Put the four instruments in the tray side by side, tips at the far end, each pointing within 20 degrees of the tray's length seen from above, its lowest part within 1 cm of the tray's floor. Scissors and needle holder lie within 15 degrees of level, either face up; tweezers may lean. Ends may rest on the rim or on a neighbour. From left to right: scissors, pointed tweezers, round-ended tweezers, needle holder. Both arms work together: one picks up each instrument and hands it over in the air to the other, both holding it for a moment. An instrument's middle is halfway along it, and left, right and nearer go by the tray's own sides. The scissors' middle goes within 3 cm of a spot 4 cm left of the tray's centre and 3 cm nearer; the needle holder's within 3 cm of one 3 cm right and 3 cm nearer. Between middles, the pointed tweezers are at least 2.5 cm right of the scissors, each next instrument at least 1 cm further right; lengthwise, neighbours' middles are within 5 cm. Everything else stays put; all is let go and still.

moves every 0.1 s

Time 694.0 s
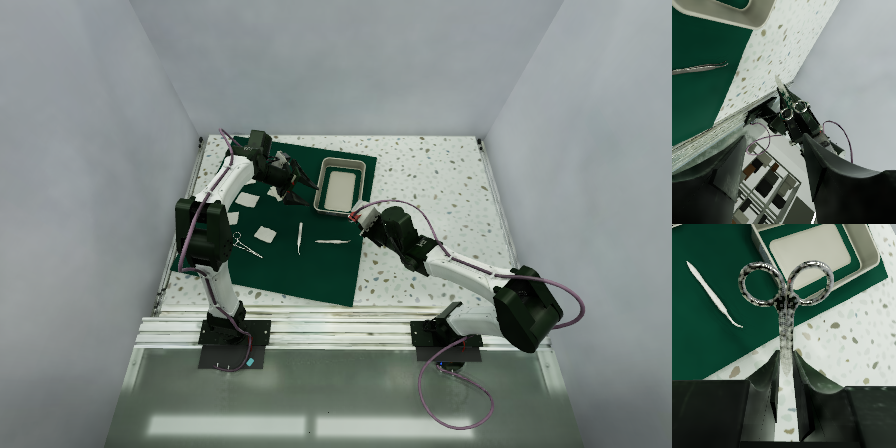C561 R523710364448550570558460571012 L485694379581559503552426543054

R462456519535485513490 L523487491477515487500
R463458517535485513490 L523486489477515487500
R464457515534484514490 L522486486476514487500
R471455512529488513490 L517484483481511489500
R473452510528488513490 L515482479486507491500
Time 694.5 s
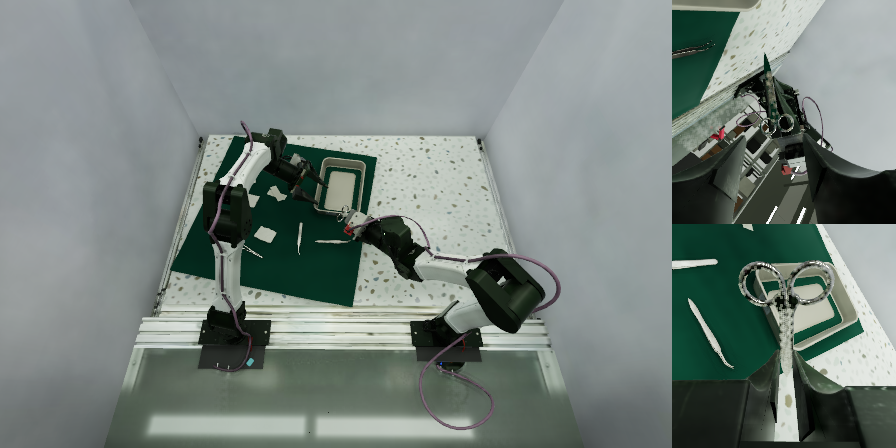C561 R514708369435527571551446567012 L491696381584551480553432551054

R476453509527489512490 L513480478491504493500
R478458508526489511490 L514478480494502493500
R483465505521491509490 L512480482495502494500
R486465504519492509490 L512479484496501494500
R487463504519493509490 L511475486499500494500
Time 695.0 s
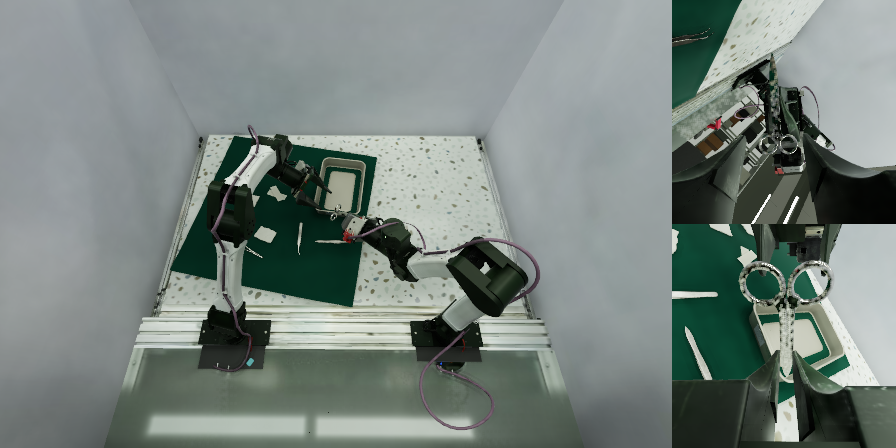C561 R508704370426511566547439563012 L494698377584549476554434553054

R488466506519493509490 L512474486499500494500
R489470506519493508490 L513473485499500494500
R490471506518494508490 L513473487499500494500
R492469504516495508490 L510475488498500494500
R494467502514497507490 L508476490498500494500
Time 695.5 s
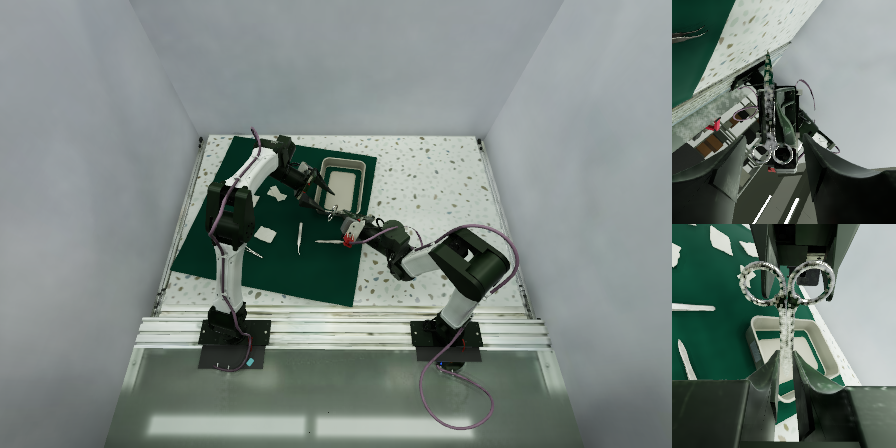C561 R505704372421501562546434560012 L496698376584549476553434553054

R497467502512498506490 L506475491498501494500
R498470503510499505490 L505475490498501494500
R499473503508499505490 L505475489498501494500
R499475503508500505490 L505475489498501494500
R499476503507500504490 L505477490498501495500
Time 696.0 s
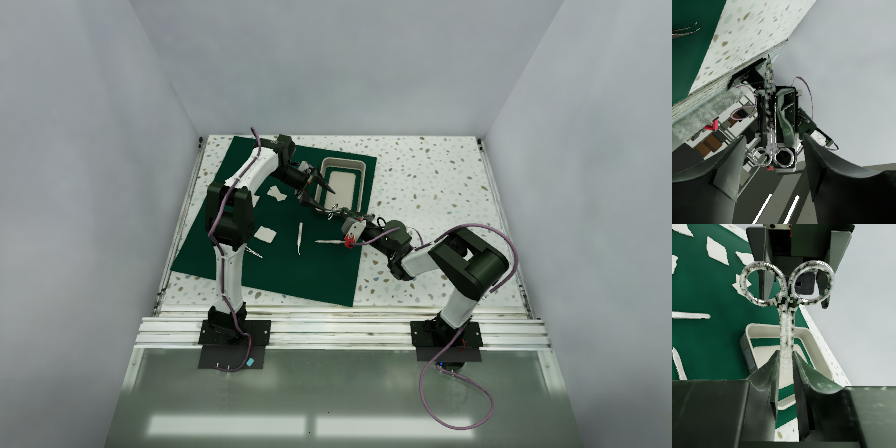C561 R504701372421497561547432557012 L497695375585546476551432553054

R499479502506500504490 L503482491498501496500
R498484502504500503490 L501490495498500498500
R499486502503500502490 L500498499
R499491502 L499502501
R500496501 L499503501
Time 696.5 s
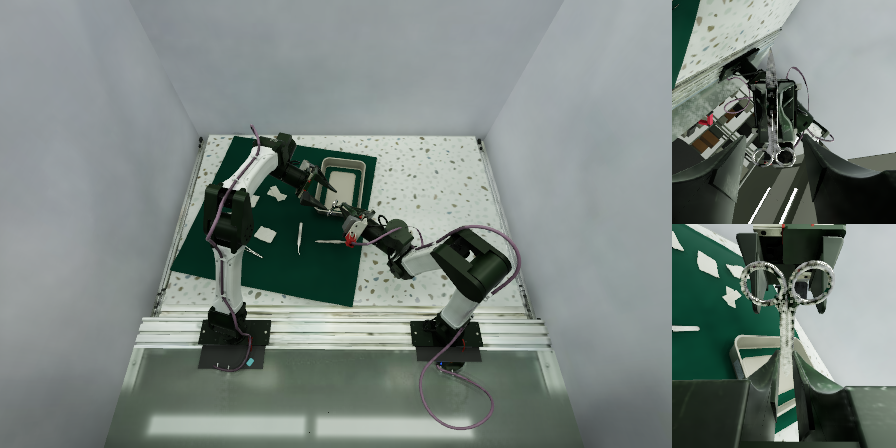C561 R504696372421491560549431553012 L498691373587543475550432554054

R500502500 L499503501
R500506500 L499503501
R500506500 L499503501
R500506500 L499503501
R500505500 L499503501
R500505500 L499503501
R500505500 L499503501
R500504500 L500503501
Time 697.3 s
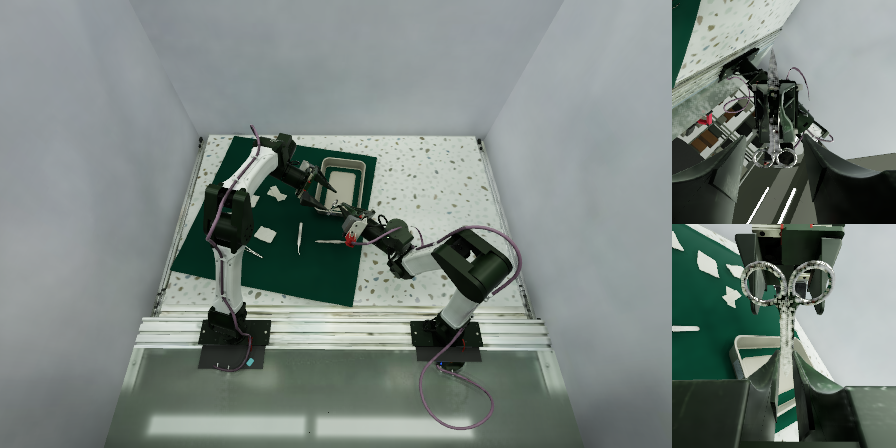C561 R504696372421491560548431554012 L498691373587543475550432554054

R500502500 L500502502
L500502502
L500501502
hold
hold
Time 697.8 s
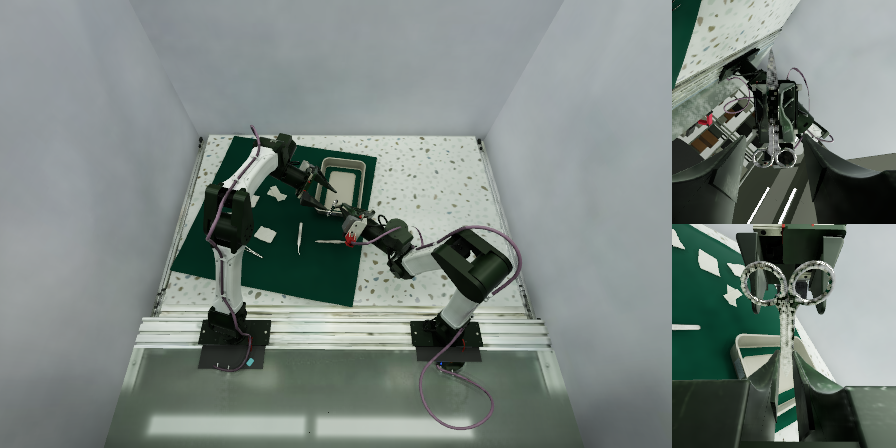C561 R504696372421492560548431554012 L498691373587543475549432554054

hold
L505502496
L510502491501500499500
L515503487
L518500484
L517496488503501499489
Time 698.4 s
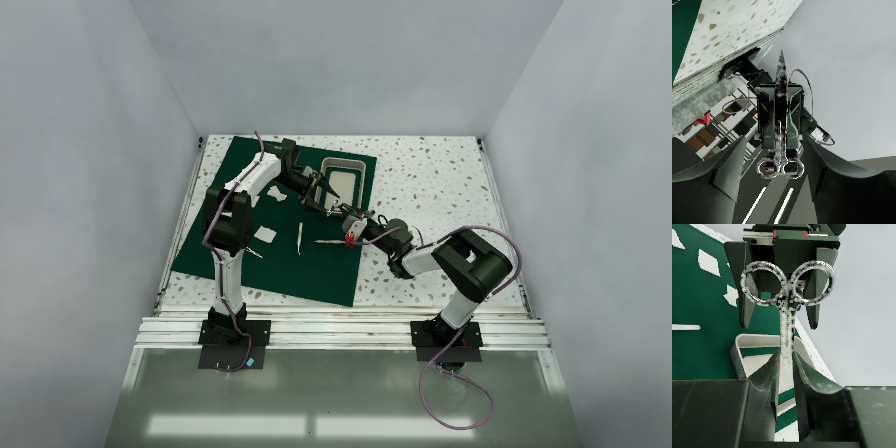C561 R504696372421492560548431554012 L501693369587543474550433556053

L514495492503501499489
L509496497503500499482
L505498498502500500489
L503499497501500500460
L503498496501501500465
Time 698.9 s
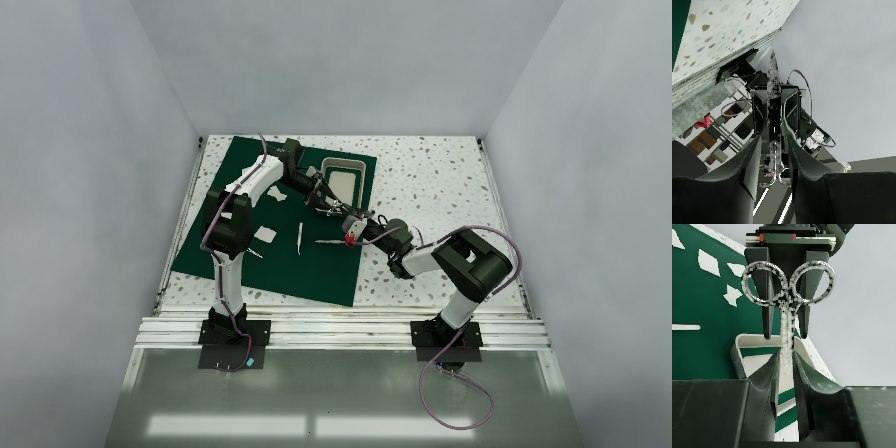C561 R504696372420492560548431554012 L503693369587543475549432555018

L502498496501501500476
L502498496501501500488
L502498496501501500488
L502498496501501500488
L502498496
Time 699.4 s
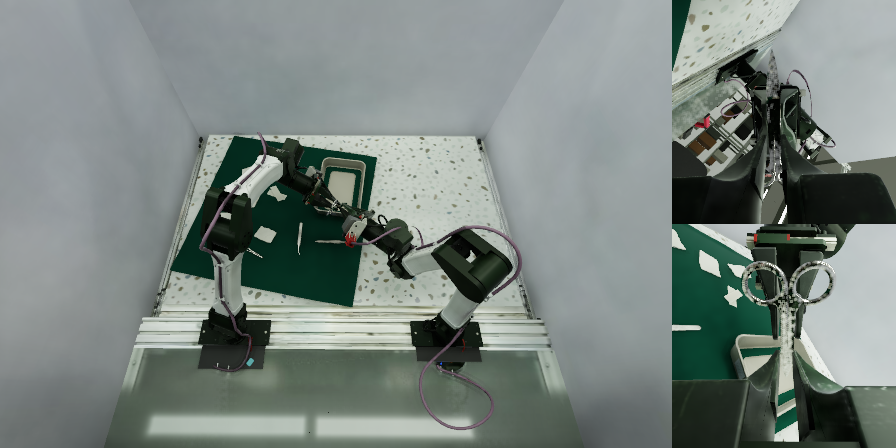C561 R504696372420492560548431554012 L503692369587543476549432555012

L502499497
R501501500500500500522 L502499497
R501502500500501500522 L502500497
R500502500500500500520 L502500497
hold
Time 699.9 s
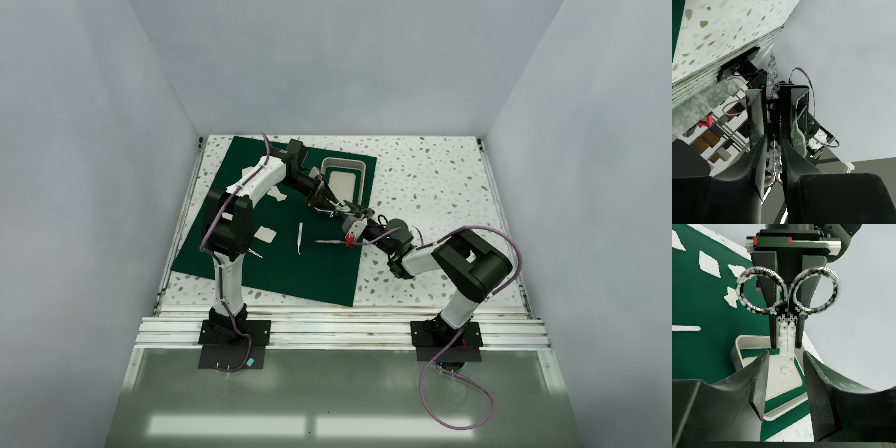C561 R504696372420491560548431554033 L505692367586543474550432553012

L495500505
L495500505
L496500504
R507502495500500500521 L491499508
R513504491499501500521 L486498511
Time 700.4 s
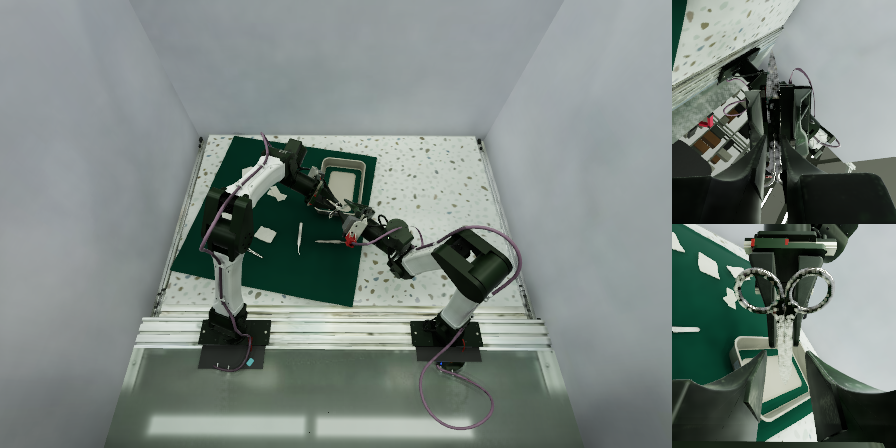C561 R504696372420491560548431554045 L504692368587543475550431553012

R521504487494501506516 L482501520506500506490
R527500485489502512500 L481503528511502512490
R530489487487502519500 L484514534515504518490
R530484488485502523500 L485527535515504523490
R529482491484501525500 L485537533513504525490
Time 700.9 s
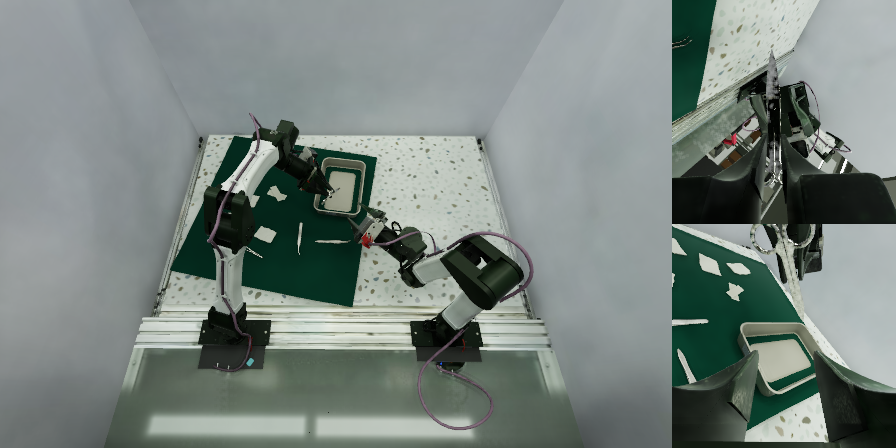C561 R514697368424489564559445559054 L498690379580557484559428538012

R528484492482501525500 L485540533513504526490
R527484493482500526500 L486539533515504527490
R526484493482499526500 L488539533516503527490
R526485493482498526500 L488539532516503527490
R525487494482498525500 L491539530516503527490
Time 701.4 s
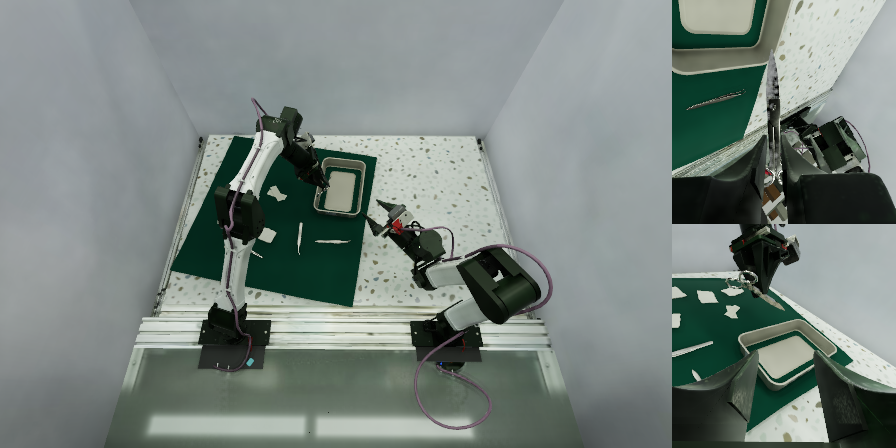C561 R526690369433480571574475563054 L493697392562578498577440521012

R524487494482497526500 L494540528517504527490
R522488495482497526500 L494541526517504527490
R521489496482496526500 L494539526517504527490
R521490496482496526500 L494536529520503526490
R521489496483496526500 L495535531522503526490
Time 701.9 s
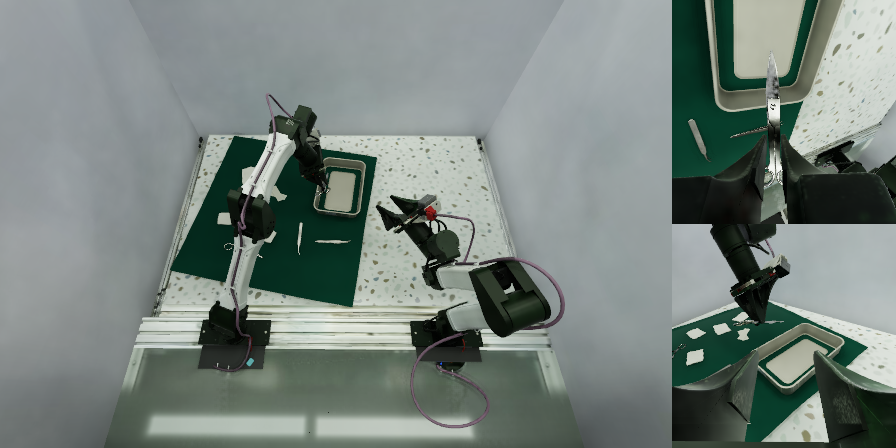C561 R536684370441473576577509563054 L491707399539592511592461506012

R520490496483496526500 L495535528522503526490
R519490497484496526500 L496525528525503525490
R518491497484497527500 L498511530529504523490
R518491498484497527500 L499502530532504522490
R518491498485497527500 L500499530532503521490
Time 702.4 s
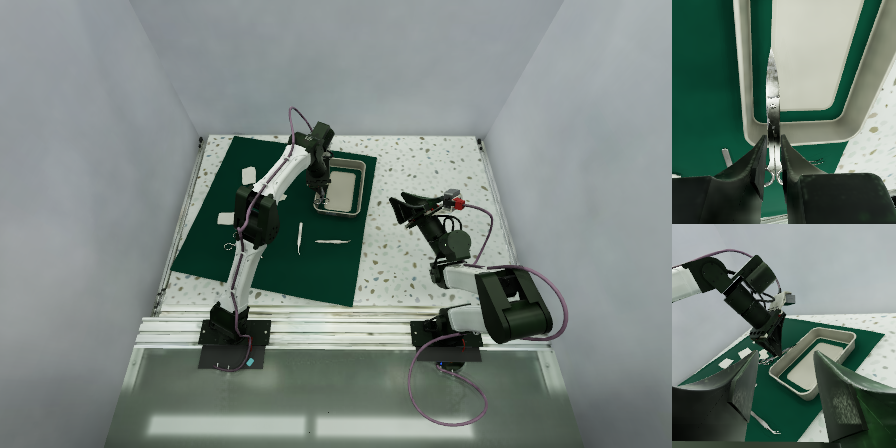C561 R544679371450469581569541559054 L490721401513596526599488494012

R513494498489498520500 L501497527526501516490
R512495498489498519500 L502499525520500510490
R510496498490498518500 L501500523515498506490
R512495500491499518500 L499502518511498504490
R510498500492500513500 L500498514509498503490
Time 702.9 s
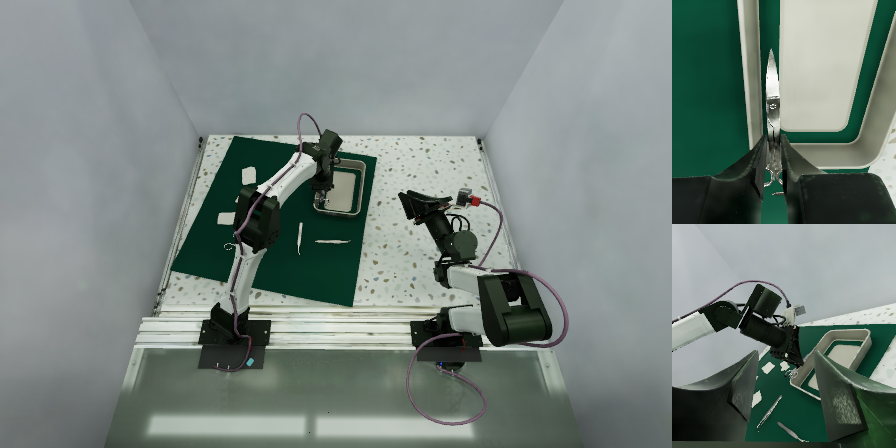C561 R548676372455467583558560555054 L489724405505592538600499490012

R509499500493500512500 L502497513508498502490
R509498501493500511500 L502498512508498501490
R510498502493500512500 L501500511507498501490
R510498502492501513500 L501502509507498502490
R509498502493501512500 L502499510507498501490
